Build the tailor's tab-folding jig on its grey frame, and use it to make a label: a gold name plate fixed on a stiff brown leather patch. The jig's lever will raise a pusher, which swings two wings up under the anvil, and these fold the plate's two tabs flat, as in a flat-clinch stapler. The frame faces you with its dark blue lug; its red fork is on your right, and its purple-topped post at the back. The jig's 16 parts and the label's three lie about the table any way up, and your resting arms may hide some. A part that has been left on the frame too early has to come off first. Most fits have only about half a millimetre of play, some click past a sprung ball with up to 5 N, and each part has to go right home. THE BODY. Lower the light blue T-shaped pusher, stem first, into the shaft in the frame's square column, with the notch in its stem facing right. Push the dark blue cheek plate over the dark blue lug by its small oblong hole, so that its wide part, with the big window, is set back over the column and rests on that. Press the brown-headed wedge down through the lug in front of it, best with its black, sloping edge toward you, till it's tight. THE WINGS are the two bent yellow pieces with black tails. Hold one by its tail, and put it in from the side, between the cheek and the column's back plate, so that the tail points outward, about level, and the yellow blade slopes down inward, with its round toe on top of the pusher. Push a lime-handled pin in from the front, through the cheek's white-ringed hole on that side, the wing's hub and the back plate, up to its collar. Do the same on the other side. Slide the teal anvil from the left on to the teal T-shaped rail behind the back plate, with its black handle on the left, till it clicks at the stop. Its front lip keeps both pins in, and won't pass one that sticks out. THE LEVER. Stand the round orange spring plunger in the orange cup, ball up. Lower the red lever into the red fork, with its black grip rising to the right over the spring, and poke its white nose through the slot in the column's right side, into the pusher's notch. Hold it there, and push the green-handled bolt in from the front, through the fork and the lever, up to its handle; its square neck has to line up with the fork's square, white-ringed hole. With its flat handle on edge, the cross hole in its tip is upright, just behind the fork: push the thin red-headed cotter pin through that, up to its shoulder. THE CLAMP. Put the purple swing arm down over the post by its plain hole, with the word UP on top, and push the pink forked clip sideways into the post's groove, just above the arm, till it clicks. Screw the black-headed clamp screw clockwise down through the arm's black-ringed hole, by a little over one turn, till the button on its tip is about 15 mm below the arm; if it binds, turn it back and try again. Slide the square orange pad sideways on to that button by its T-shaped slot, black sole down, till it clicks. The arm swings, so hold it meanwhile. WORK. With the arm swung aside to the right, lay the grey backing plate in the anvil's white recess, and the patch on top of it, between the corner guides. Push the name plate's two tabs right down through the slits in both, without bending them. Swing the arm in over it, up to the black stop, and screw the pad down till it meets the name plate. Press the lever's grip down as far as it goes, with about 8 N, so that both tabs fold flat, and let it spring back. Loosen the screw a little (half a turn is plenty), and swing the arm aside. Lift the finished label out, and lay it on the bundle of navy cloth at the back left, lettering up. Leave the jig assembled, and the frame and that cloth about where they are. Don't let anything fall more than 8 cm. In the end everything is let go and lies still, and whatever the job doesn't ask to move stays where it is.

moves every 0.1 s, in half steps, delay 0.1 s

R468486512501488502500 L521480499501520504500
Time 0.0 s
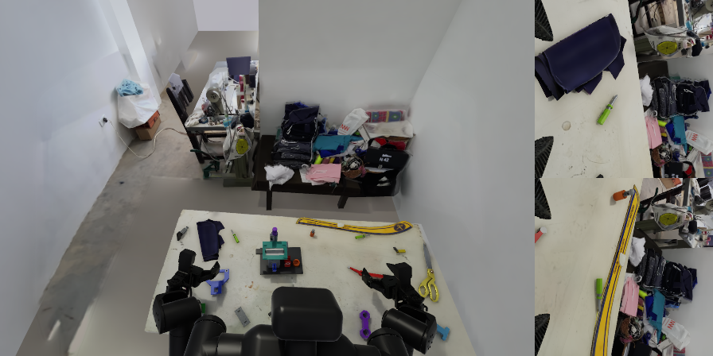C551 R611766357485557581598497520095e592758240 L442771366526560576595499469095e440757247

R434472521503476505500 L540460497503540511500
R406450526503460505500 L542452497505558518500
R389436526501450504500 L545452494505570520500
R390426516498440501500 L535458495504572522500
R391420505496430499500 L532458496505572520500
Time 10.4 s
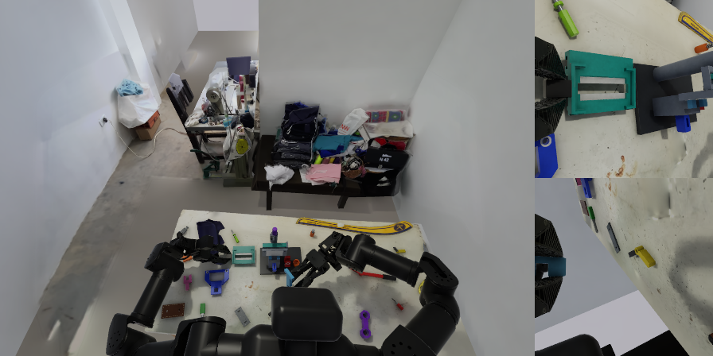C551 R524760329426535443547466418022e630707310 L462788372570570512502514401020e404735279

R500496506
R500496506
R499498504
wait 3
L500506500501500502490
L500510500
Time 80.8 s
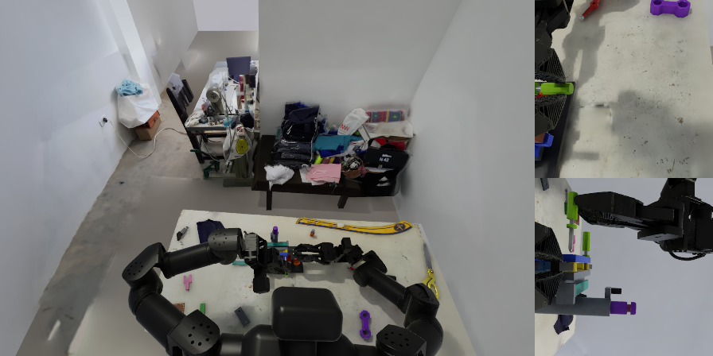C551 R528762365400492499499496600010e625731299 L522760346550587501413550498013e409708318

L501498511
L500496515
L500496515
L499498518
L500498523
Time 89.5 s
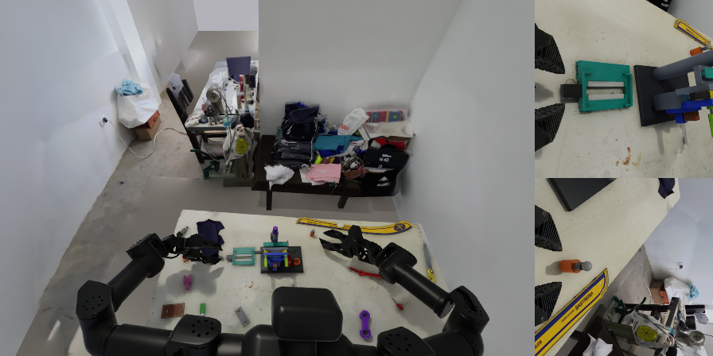C551 R566782395433550555564500577036e643712288 L453782371570570513502516401034e391698287

L502504494
L504504495
L504504495
L502504494
L502504494
L501502496
hold
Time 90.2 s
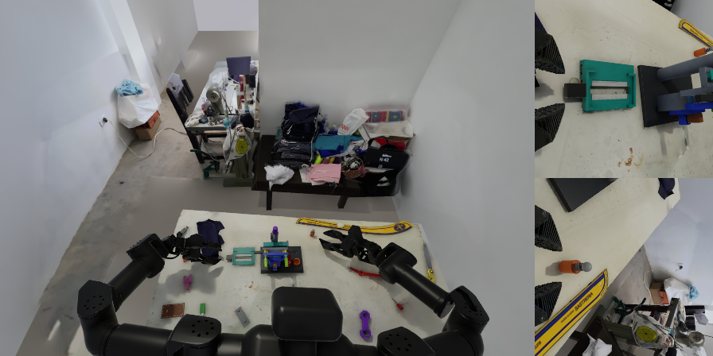C551 R566782395433550555563499577036e642712288 L453783371570570513503515401034e391699288

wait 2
R484512512 L516516500
R468524526 L531532502
R459530530 L539538500
R461528529 L537536502498502499500
R474520520 L527526501
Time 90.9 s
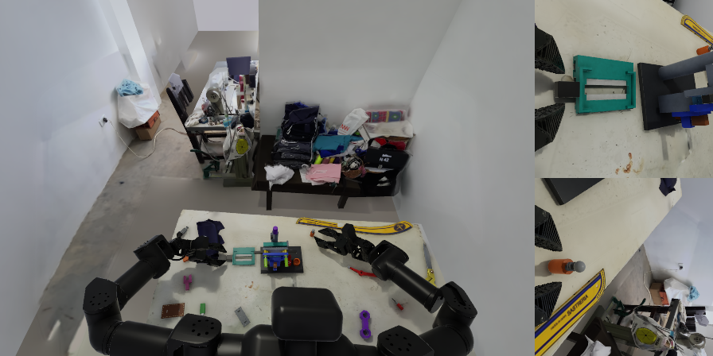C551 R560786399433550555563499578036e639716293 L458788371570570512503515401034e392701290

R484510512 L514518504
R496504505498500499465 L505510504
R499502502498500499465 L503508503
R501502502500500500474 L500506500500500500465
R500502500500500500482 L500504500500500500465
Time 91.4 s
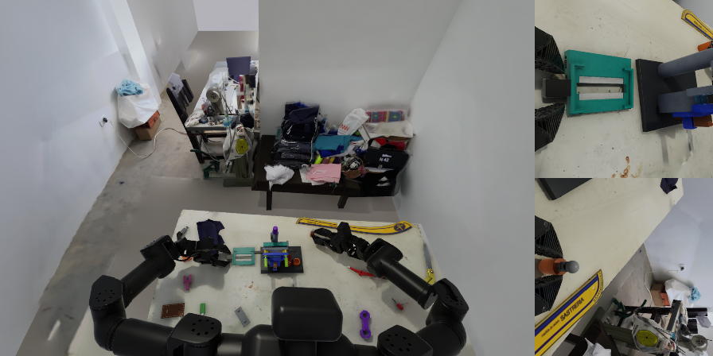C551 R557788401433550554563500578019e636718296 L462791371571570512502514401030e393704292

R500502500500500500482 L498502501500500500475
R500502500500500500482 L499502502500500500481
L499502502499500502481
L500502500499500502481
hold
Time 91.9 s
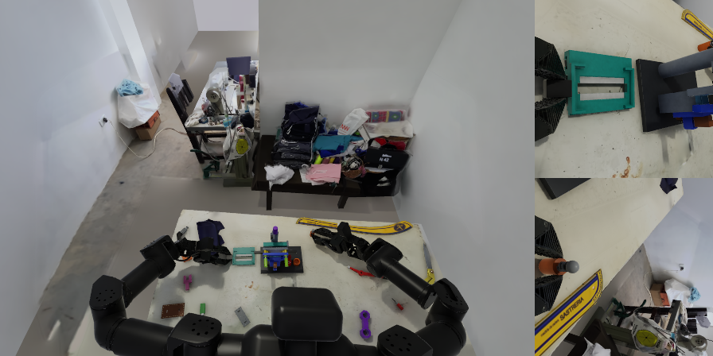C551 R557788402433550555563500578019e636718296 L462791372571570512502514401020e393704292

hold
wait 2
R503470490 L496468499
R505440483502498501490 L494436500499498502490
R513422444507490504490 L472394505499490504490
R520426404509486505490 L454374500496486505490
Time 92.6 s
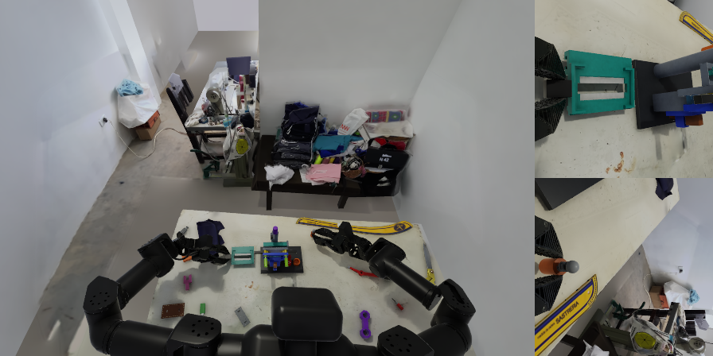C551 R557781397431549553561500579019e639714292 L460784370569571511504512401020e392700289

R523446378505486504490 L451370491498488501490
R517454370503484505490 L458374480501490496490
R511456368501486504490 L517410478502500494490
R509456370501488504490 L579442478502510492490
R504456379500488506490 L593478486493518496490
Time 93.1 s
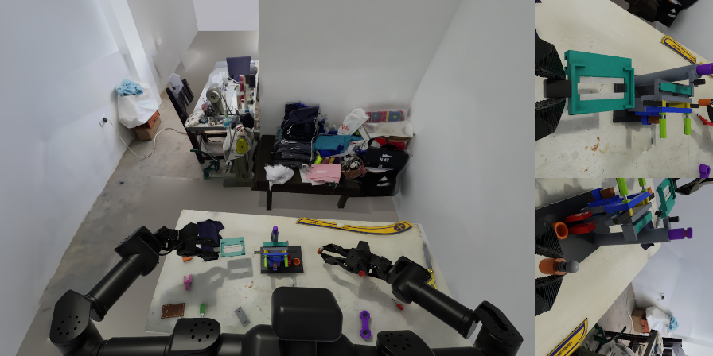C551 R559766367422543546550498587019e650699272 L455758365570571513511508401020e389688277

R503460389498490506490 L570500501485518502490
R502470418499494502490 L549502509491510502490
R501478442498496501490 L534498511
R500486471 L515496506
R501496490e500484500 L508494502
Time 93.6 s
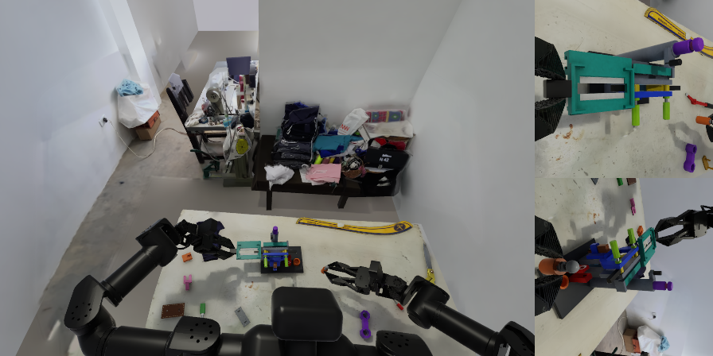C551 R559757346417540540543500590019e652686258 L470759364570571501502500400020e390693286

Re501490504 L501494504
R499504496 L501494504
L501494504
L501496504
hold
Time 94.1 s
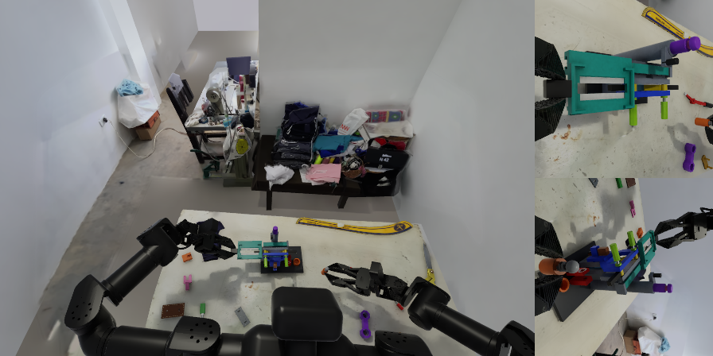C551 R559757345417540539543501590019e652684258 L470758364570571501502500400020e390693286

hold
hold
hold
L504500501
L510500501
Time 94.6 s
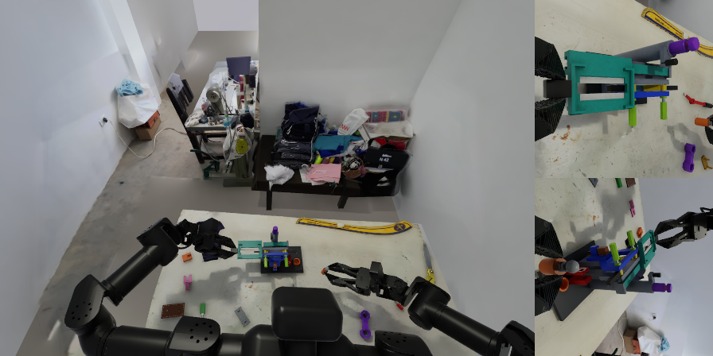C551 R559757345417540539543501590019e652684258 L470758365570571502502501400020e390693287

L515500500
L511500499
L511500499
L513500499
L515500500
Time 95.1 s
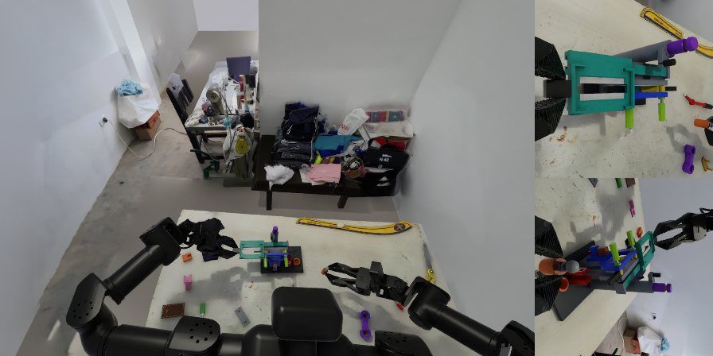C551 R559757345417540539543501590019e652684258 L472758365570571502502501400020e391693288

L510500501
L504498499
hold
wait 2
L519500499
L537500500
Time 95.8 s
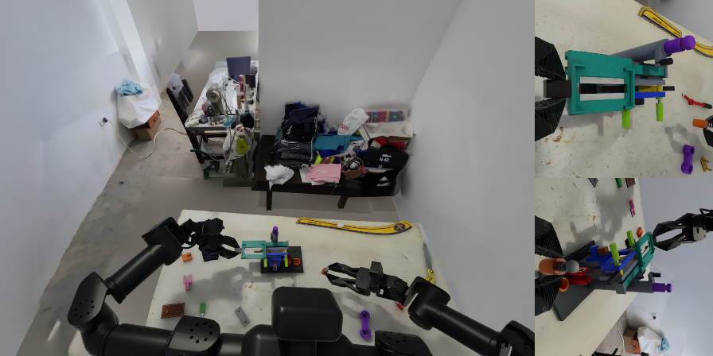C551 R559757345417540539543501590019e652684258 L474758365570571502502501400020e391694289

L548498501
L546498500
L546498500
L548498501
L545498502
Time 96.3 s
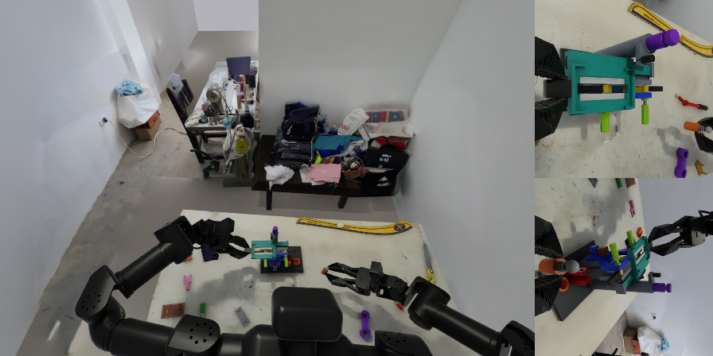C551 R559757345417540539543501590019e652684258 L485758365570571502502500400020e393696294

L543498501
L527498501
L510498501
hold
hold
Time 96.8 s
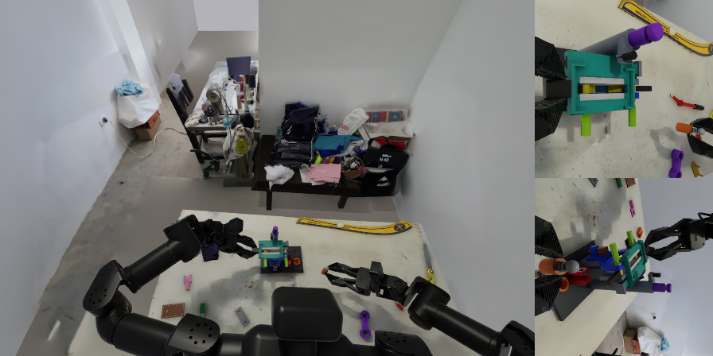C551 R559757345417540539543501590019e652684258 L492758365570571502502501400020e395698298

L506500500
L512500501
L515500500
L515500500
L510500501
L512500501
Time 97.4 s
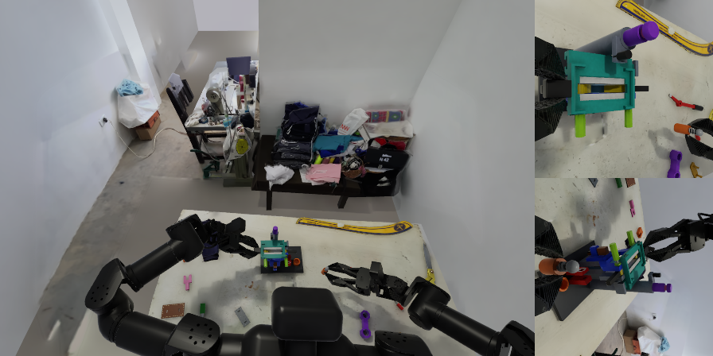C551 R559757345417540539543501590019e652684258 L494758365570571502502500400020e395699299

L512498501
L515498500
L516500500
L512500501
L500500500
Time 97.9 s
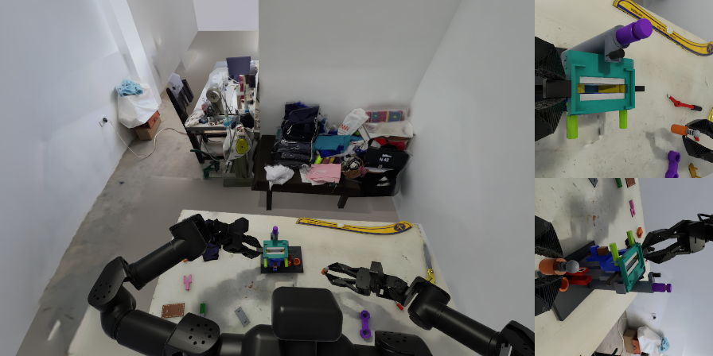C551 R559757345417540539543501590019e652684258 L496758365570571502502500400020e396699301

hold
hold
hold
hold
R485518523498508499490 L500500500500500500514
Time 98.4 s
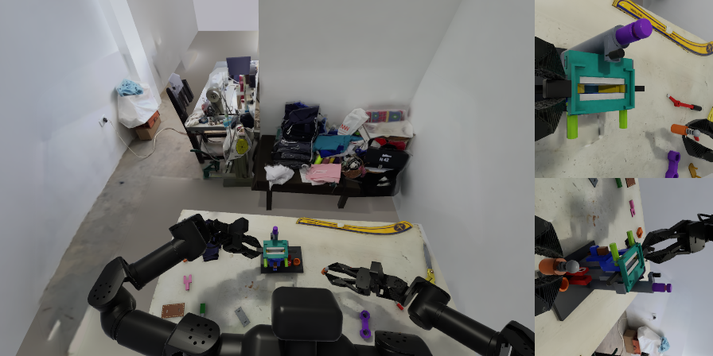C551 R559757345417540539543501590019e652686259 L496758365570571502502501400020e396699301

R471536544496516499490 L500500500500500500511
R443548557495520496490 L500500500499500502508
R430560568491522494490
R415550562493520494490 L486486498
R414546557496520491490 L473476499
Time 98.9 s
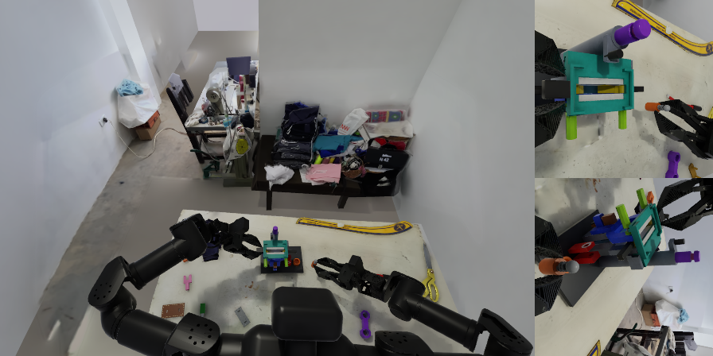C551 R550770358429548551560503580019e650699269 L496758365570571502502501400029e396698300

R421532540498514491490 L454458494502488494500
R428518528500508492490 L442446486503478488500
R460518516 L458484455507460483500
R482516505e486528505 L488522424511446476500
R499516502e495516495 L505562383505444472500
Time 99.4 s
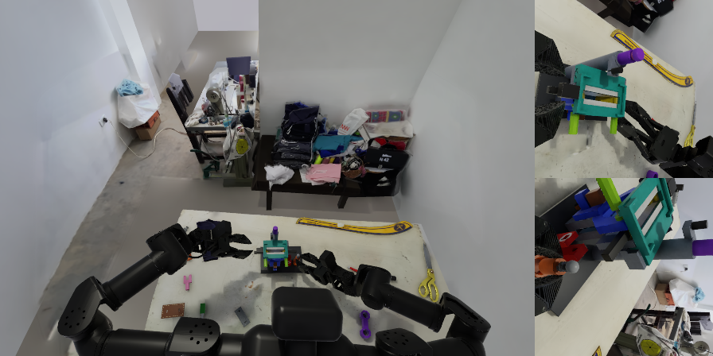C551 R536779366438553558568498574019e643715282 L488748362576561524525507403029e389689282

R499510498 L514576373502444471500
L521580371497454474500
L521574377494460476500e499510512
L514558404495472482500e496526528
L512552418491484489500
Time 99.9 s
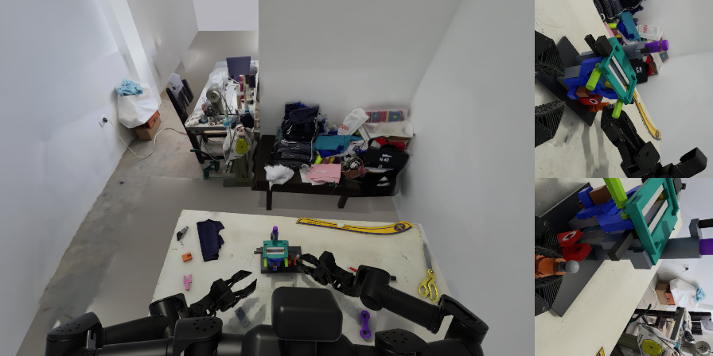C551 R536780366438553558568499574019e643717282 L491761337568539561565505424029e389681265

L503532459495492496500
L503516480
L497508495
L499506496
L499506496
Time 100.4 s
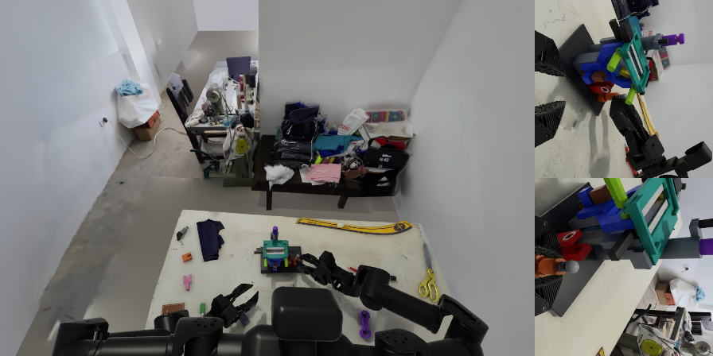C551 R536780366438553558568499574019e643717282 L492765330567538564569500428029e388685267

L499506496
L499504498
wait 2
R501502498499500502490
R501506496499500504490
R502510499
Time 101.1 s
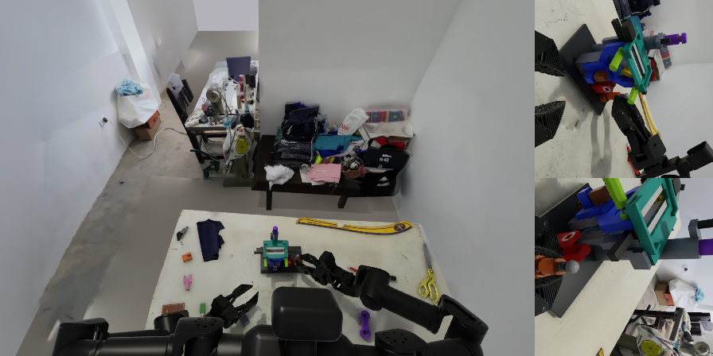C551 R536780366438553558568499574019e643717281 L492766330566539564569500428029e388685267

R502514499
R501512498
R499512498
R501514498
R502516499
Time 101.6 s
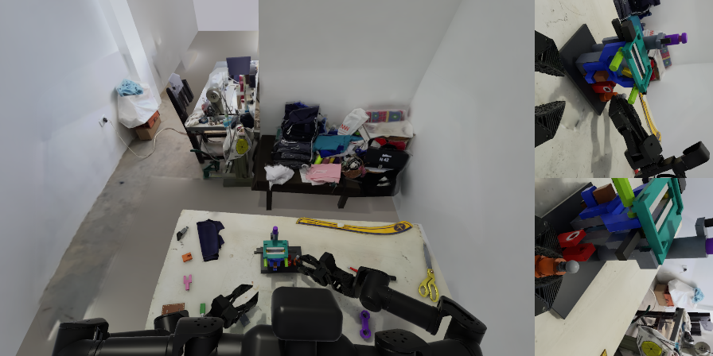C551 R536783366437552558568500574019e642718281 L492766330566539564569500428029e388685267

R502516499
R501514498
R501510498
R501504498
hold
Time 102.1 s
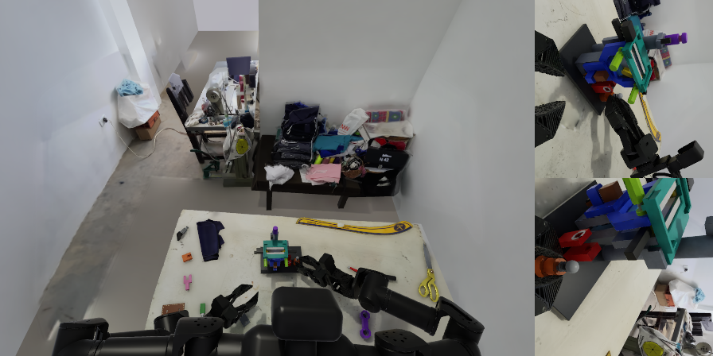C551 R536785366437552558568500574019e642719281 L492766330567539564569500428029e388686268

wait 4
R500502500500500500514 L489520495505514489507
R500500500500500500512 L476540489513530477507
R502500501500500500509 L455562490520542481505
R499496502 L452562487525552484500
R511486491 L442548492530562496500
R522478481 L436536499533566507500
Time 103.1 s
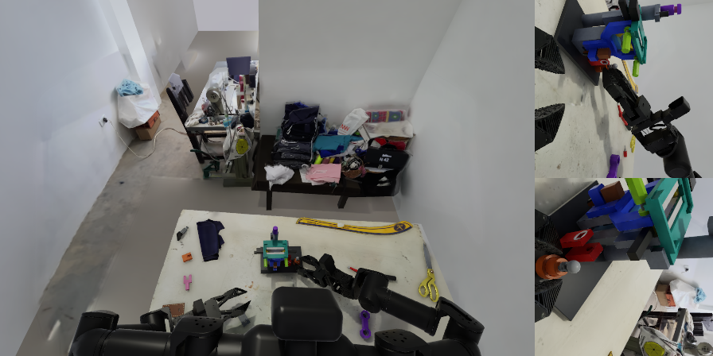C551 R536785366437553557568500574029e643718280 L485775324591517537537503407035e389699277

R545462463502496501500 L430518514533566515500
R562450447503492503500 L432512515532566519500
R589448439507482506500 L430502520533564524500
R605450433508470510500 L430500520532564527500
R615464442507472506500 L431494525532562527500
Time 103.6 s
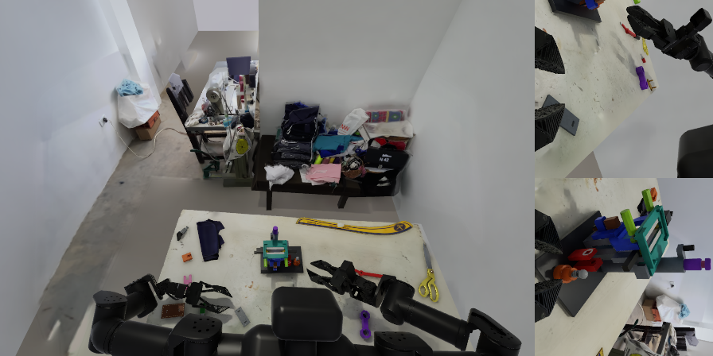C551 R549772353427545551557501582029e650701268 L467781322593531480471527408035e393707288

R611470451507478504500 L431494525531560529500
R583476463503486503500 L431494525530560533500e509498527
R561488473500492500500 L432494523531560538500e506492522
R528492487 L439492519531556538500
R511500499 L439490517533556540500
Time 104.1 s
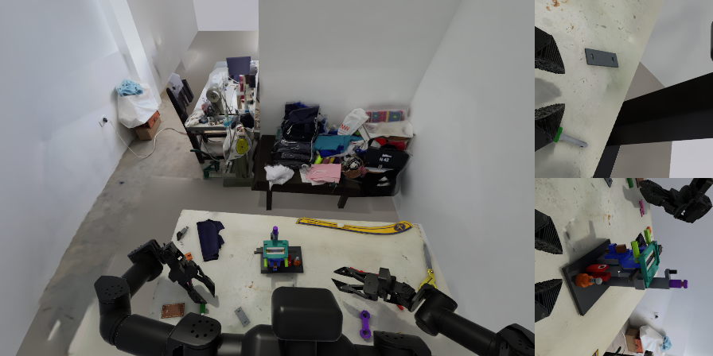C551 R569764343417540539543500590029e652685259 L446782324554565447418526449035e395706296

L454490516531548539500
L470490512527542537500
L491494504519530528500
L508500500516520519500
L508500500508512508500
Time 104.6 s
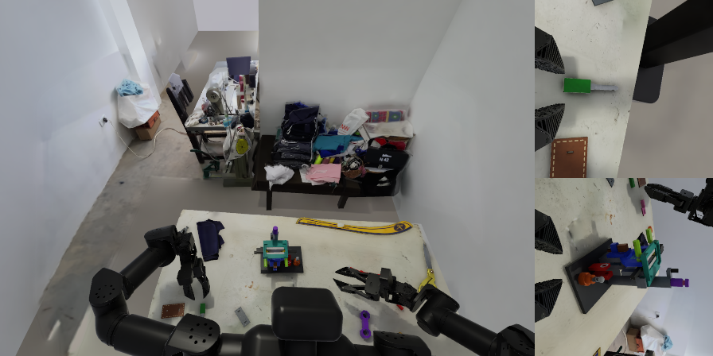C551 R569765343417540540543500590029e652684258 L436782325508587451401501486035e394701296

L508496502
L505496505
L505496505
L505496504
L503498503
L503498503
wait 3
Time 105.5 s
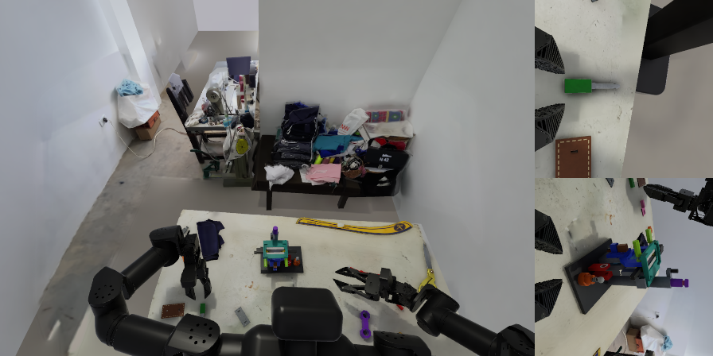C551 R569765343417540539543500590029e652684258 L437782325504588453401499490035e394701296

hold
L505518491
L509536482
L505544472
L502544471
L500532477
L498520483
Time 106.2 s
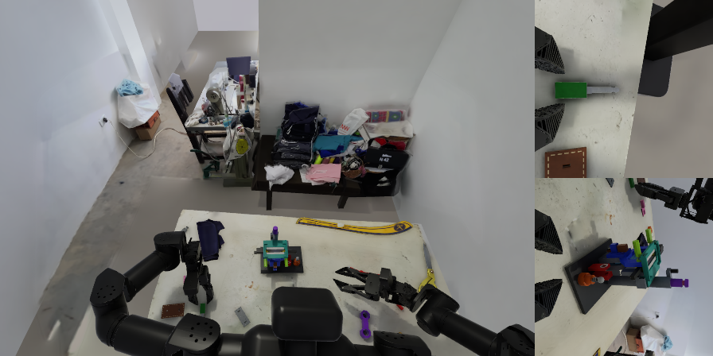C551 R569765343417540539543500590029e652684258 L438790322505589454401500490035e394702296

L499514489
L498510491
L498506493499500502465
L497504495499500502465
L497504495500500500475
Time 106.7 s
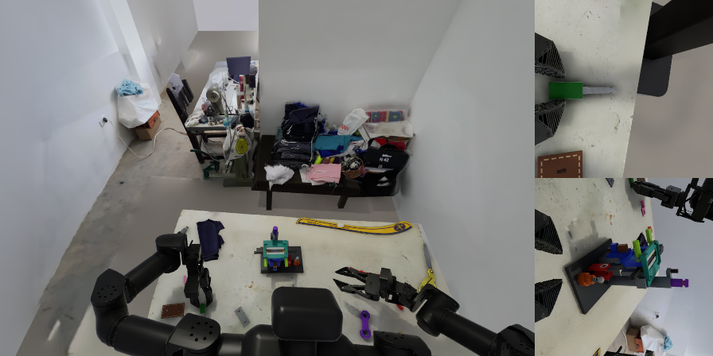C551 R569765343417540539543500590029e652684258 L439792321505589454401500490023e394702295

L497504495500500500481
L497504495499500502481
L497504495499500502481
L497504495
L497504497
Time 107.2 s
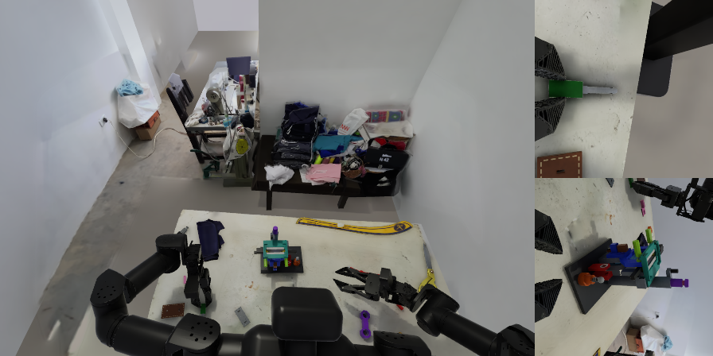C551 R569765343417540539543500590029e652684258 L439792320505589454401500490020e394702295

L497504497
L497504495
L497504497
L497504497
L497504497
L497504497
R479482486498508514494 L508474500501498498490
R458466472497514526494 L520446503504496495490
R438458446484522537495 L569440521511494484490
R427448434475530547500 L609448534515490475490
R418454434469532552500 L629450535516490471490
R414466443465532551500 L628450533518492474490
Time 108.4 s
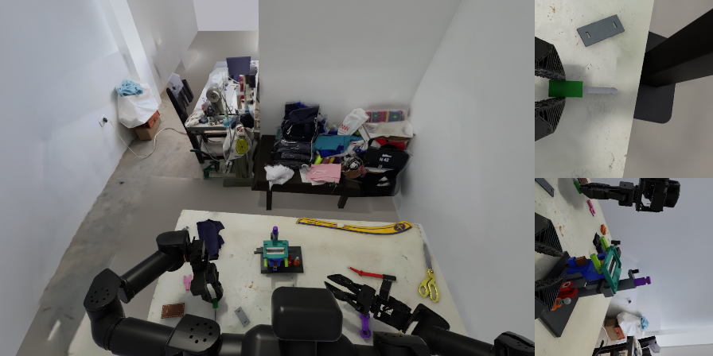C551 R556752334418518554557524579024e651685257 L455781324519590461402514483020e393699294

R408480458467532553500 L631450530518494474490
R404490472470532556500 L629450527515494475490
R415506477474530549500 L628448525515494475490
R428518476478528542500 L629444523516494473490
R452524479486524529500 L627442520516494473490e517528528
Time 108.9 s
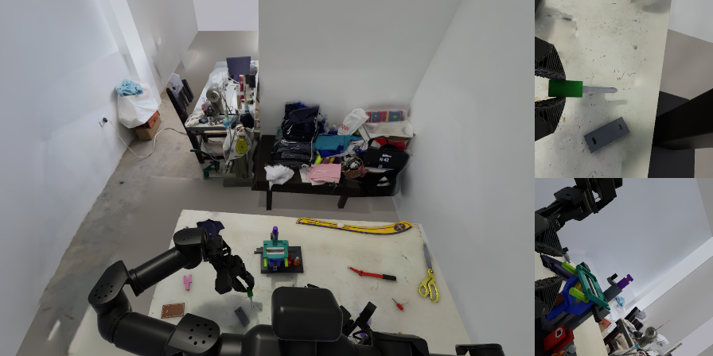C551 R536748327434500575557566550024e648711259 L489768331543587475410539479020e396701299

R467524478488518520500 L626442518515494475490e524536534
R483516487493510511500e473544476 L620446510511496476490
R491506494e490514483 L609448509510498478490
R499504498 L581458508509498484490
R499504498 L559466504507500489490
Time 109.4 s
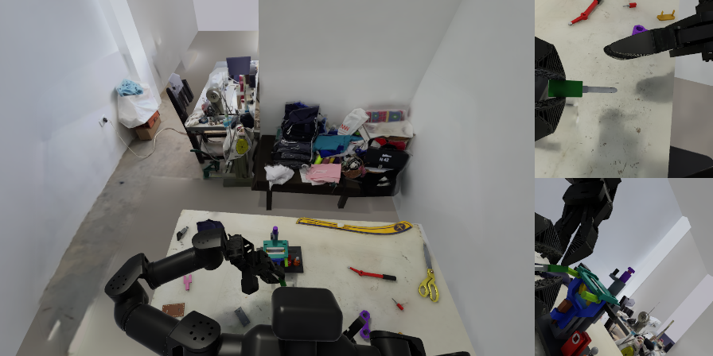C551 R531751325443497582553575539024e640728256 L519755336561578487422558479020e401707308

R499504498 L530480504504500495490
L510490501
L501496502
L501496502
L499496502
hold
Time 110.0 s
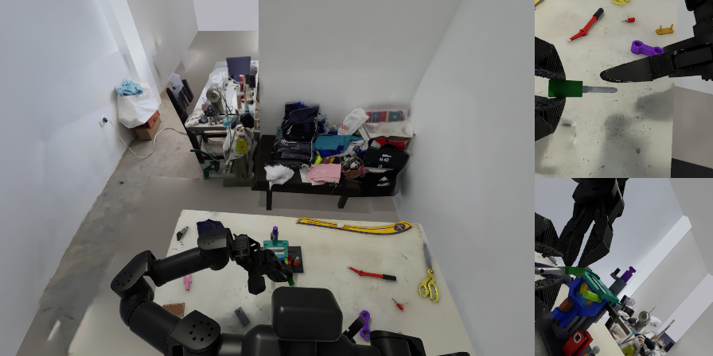C551 R531752324443498582553575539024e639729256 L524752336564576489424561480020e404709311

hold
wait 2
R490504514501502504500
R480510528500504508500
R476504535500502506500
R478496535
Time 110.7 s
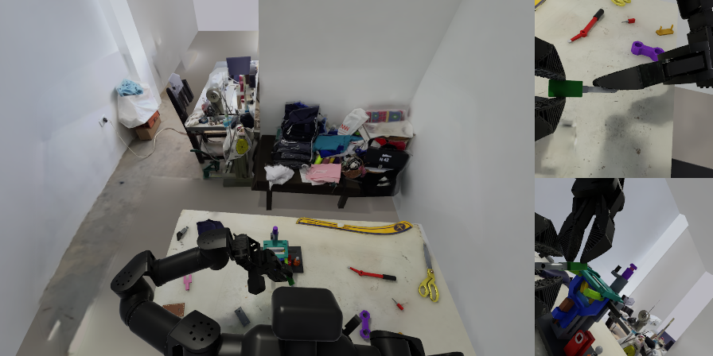C551 R528754327444497583551577538024e637732256 L524752336564576489424562480020e404708311

R486494527
R493496519
R497498510500502500477
R499498504500502500477
R499498502500500500485
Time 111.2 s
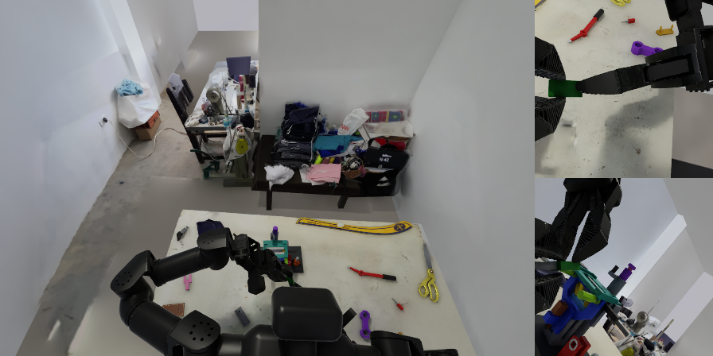C551 R525753332444496583551577538014e635735259 L524752336564576489424562480020e404708311

R500500500500500500490
R500500500500500500490
R500500500500500500490
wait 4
L500500500500500500514
L500500500500500500511
L500500500500500500508
hold
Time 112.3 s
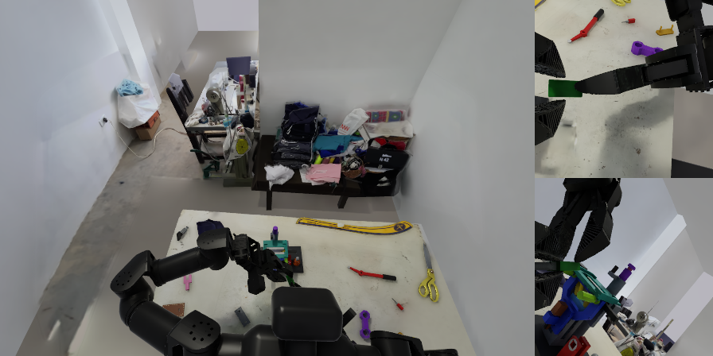C551 R525753332444496583551577538011e635735259 L524752336564576489424562480027e403708310

L489486503
L478474504
L468466510504500499494
L464464511507500498494
R502500492509488490490 L470472511521498491495
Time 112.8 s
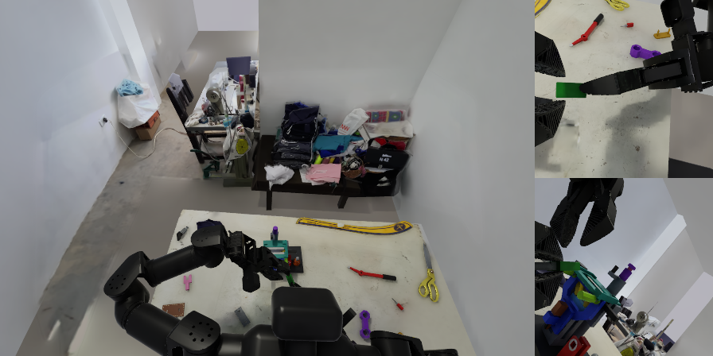C551 R525753332444496583551577538011e636734259 L520746337565575489424563482026e400705307

R506500485516474479490 L479480507533498484500
R512494480523462469490 L479488501548504478500
R511486474530454465490 L479490502559508475500
R512482485531450469490 L481498501560520479500
R512482495531448471490 L489502501558532485500
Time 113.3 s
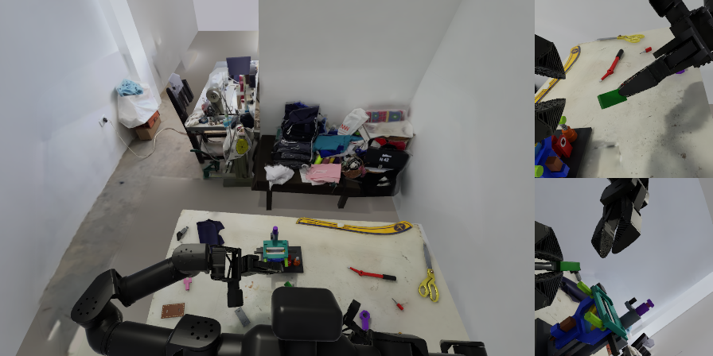C551 R525752325420497559547557567011e645718263 L516739340580559515439578516023e392696291

R512482516533444478490 L496506507552542493500
R512486530530442481490 L499508512546548500500
R512496547531452479490 L505502520542554507500
R506498554532462482490 L507500519539556517500
R498498545525476484490 L511494522535558524500
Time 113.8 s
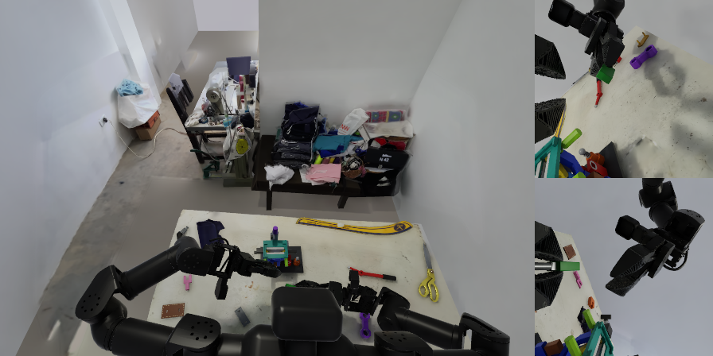C551 R526752327401506513514531594011e649707270 L516741340585553500462560571023e395697297

R494498536521486485490 L511494520531558529500e583528628
R497496518510494492490 L512490516527554537500e601500631
R499494510 L515490506522552541500
L511494497522548539500
L511498484521540537500e583424566
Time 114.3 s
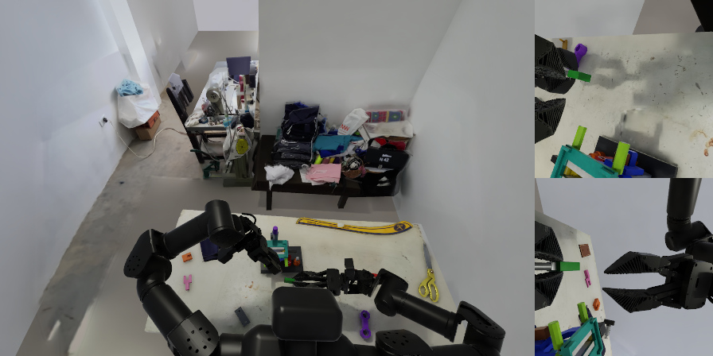C551 R526752333401513505507519598011e647708276 L518742341556580477492533594023e416698327

L504502476520530526500e550428537
L500504477520522518500
L497506487512510509500
L499502496e502486501
hold
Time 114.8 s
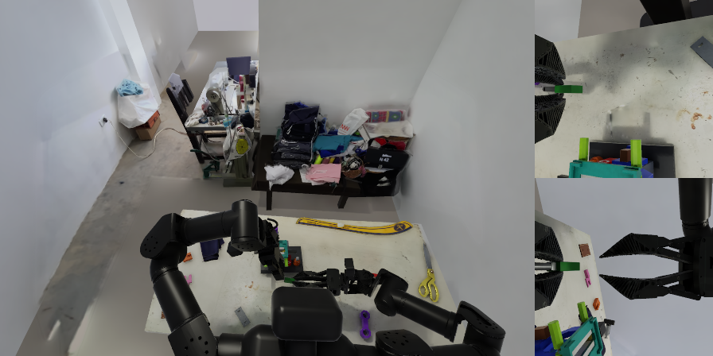C551 R526752333401513505508519598011e647708276 L519742335537591479507520598023e428687335

L499502504
hold
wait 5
L507518496502500499500
L517536492505502497500
L516546486
